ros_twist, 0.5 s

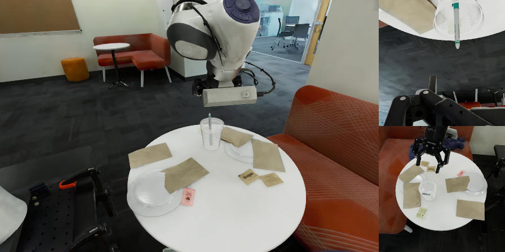R 637 109 232, 24 60 -77, -92 38 1, 88. Camera 299 -398 489, 37 77 -52, 89 -45 -4

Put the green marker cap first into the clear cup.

finished: true
